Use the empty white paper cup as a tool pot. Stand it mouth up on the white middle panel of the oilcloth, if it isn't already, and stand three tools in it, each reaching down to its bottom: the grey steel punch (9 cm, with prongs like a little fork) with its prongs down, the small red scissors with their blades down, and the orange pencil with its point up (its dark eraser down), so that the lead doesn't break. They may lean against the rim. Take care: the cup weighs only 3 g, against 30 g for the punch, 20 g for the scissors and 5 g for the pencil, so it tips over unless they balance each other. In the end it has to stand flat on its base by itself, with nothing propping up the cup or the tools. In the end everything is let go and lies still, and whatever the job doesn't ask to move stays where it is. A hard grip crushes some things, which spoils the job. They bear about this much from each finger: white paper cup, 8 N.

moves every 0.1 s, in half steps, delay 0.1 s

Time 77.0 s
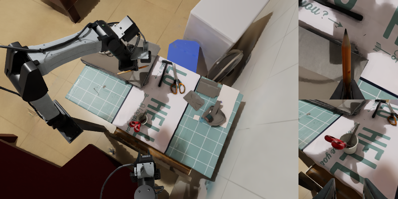C577 R493672236490551585599500512032 L485675324538592487502485401007

L541434430498518464494
L541428413498520460494
L538432433498516464494
L539430434497516462494
L541432430497516462494
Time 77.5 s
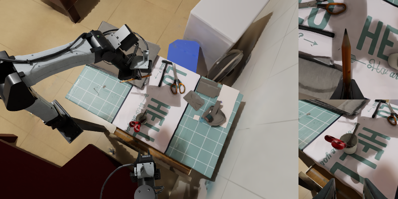C577 R493672236490551585599500512032 L489669312549585481491484402007

L540432416496518461494
L536436431497514465494
L538432430497514462494
L538434427496516461494
L538432413495518459494
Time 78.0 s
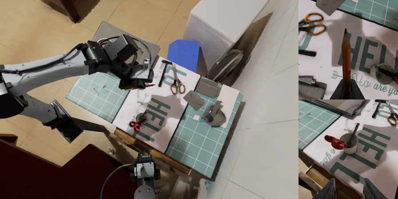C577 R493672236490551585599500512032 L493664300558578476481484403007

L535436432496516464494
L535432432495516459494
L536434427495518456494
L532436422495520456494
L537432408494526448494
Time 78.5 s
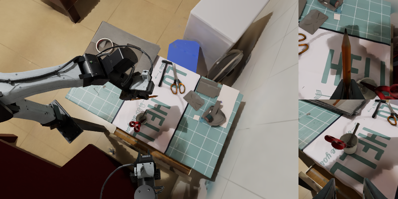C577 R493672236490551585599500512032 L497661287565569468471484406007

L540428409493526440494
L533436414493528436494
L534436421493530433494
L527442445494530430494
L522448462494530430494
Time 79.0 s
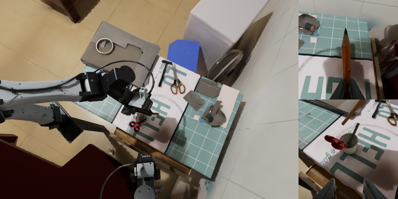C577 R493672236490551585599500512032 L501661272574551456456487411007

L514462475497526442494
L510476483500522456494
L507478492501514467494
L505472494502512472494
L502476493502510476494
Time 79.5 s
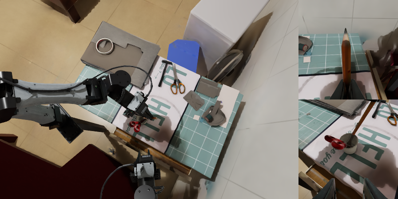C577 R493672236490551585599500512032 L502663269578534447446494416007

L501484494501508482494
L499492496501506484494
L498494497502506486494
L498494497502506486494
L498494497502506486494
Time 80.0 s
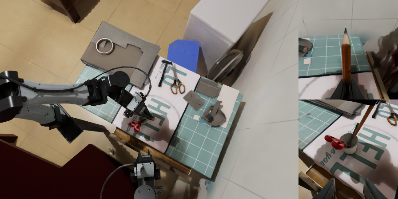C577 R493672236490551585599500512032 L502664269578532447445496417007

L499490496501508487494
L501484494501508487494
L502478493502506486494
L502476493502506486494
L502478493503506488494
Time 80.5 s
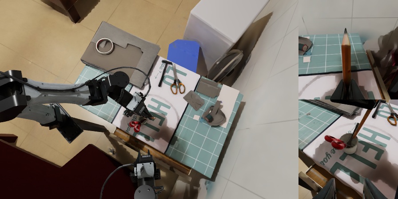C577 R493672236490551585599500512032 L502666270578531447445496417007

L500480493502506489494
L500482493502506489494
L501484494501504492494
L500490497501502494494
L499494498
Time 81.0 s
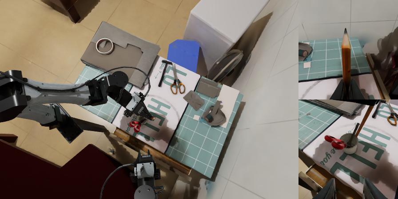C577 R493672236490551585599500512032 L502664269579528445443499418007

hold
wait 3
L498504501
L498510501
L498512501
L500514503
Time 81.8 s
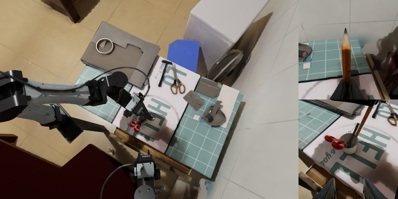C577 R493672236490551585599500512032 L501664269579528445443499418007

L499518506
L499520506
L500526507
L500528507502500503494
L500526507
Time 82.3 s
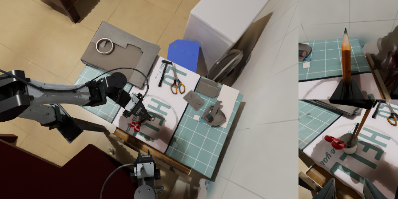C577 R493672236490551585599500512032 L501666269579527445443500418007

L499526506
L498530507
L498530507
L498530507
L499526506
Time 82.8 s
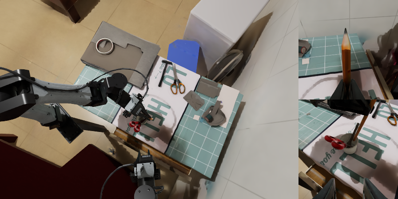C577 R493672236490551585599500512032 L500669269579528445442500418007

L499526506
L500526507
L499526508
L498524507
L496526505
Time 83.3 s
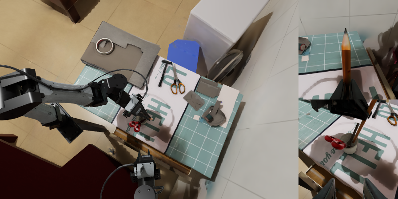C577 R493672236490551585599500512032 L500672270579528445442500418007

L498526507503500500494
L499524506
L499518506
L501514504
L501512504
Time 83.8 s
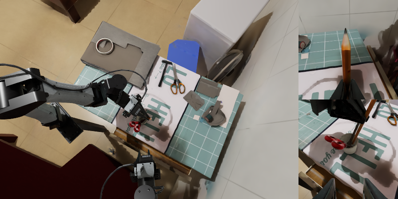C577 R493672236490551585599500512032 L499674270579528445442502418007

L501514504
L501514504
L500512503
L500506503
hold
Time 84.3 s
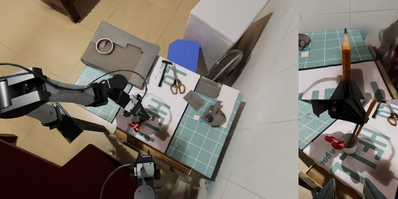C577 R493672236490551585599500512032 L499675270579529445442501418007

hold
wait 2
L500502500498500501538
L500500500498500501538
L500500500498500501526
hold
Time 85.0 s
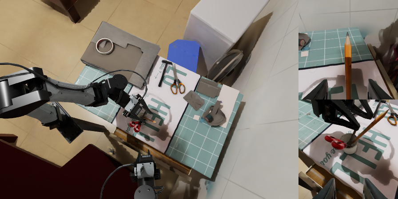C577 R493672236490551585599500512032 L499676271578529445442501418043

hold
hold
L489488508
L477476517
L452452533
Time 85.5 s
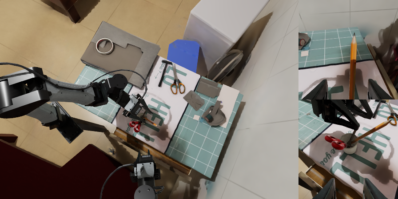C577 R493672236490551585599500512032 L499676271579529445443500418044

L432428540
L424424538
L422436530500508503500
L446468507498510507500
L470484492498510507500
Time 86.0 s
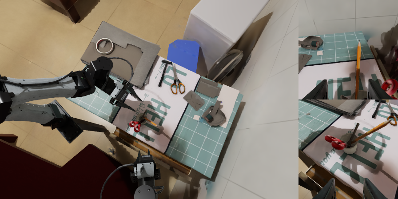C577 R493672236490551585599500512032 L488663282581527449446503416044

L485496483498508504500
L492494486498506501500
L496488491
L497488490
L498488494
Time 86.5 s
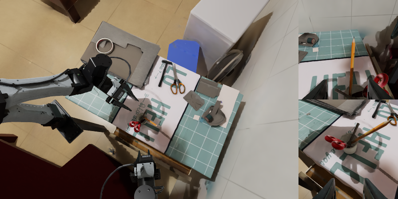C577 R493672236490551585599500512032 L485663282579529446444499417044

L500486497
L503490500
L503494500
hold
hold
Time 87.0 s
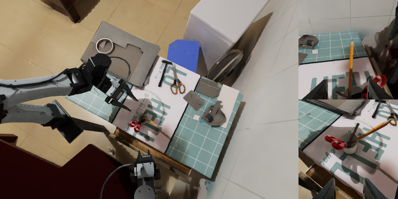C577 R493672236490551585599500512032 L485662281579528445443500418044

hold
hold
hold
hold
hold
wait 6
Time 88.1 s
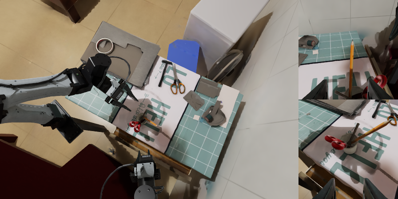C577 R493672236490551585599500512032 L485662281579528445443501418044

done
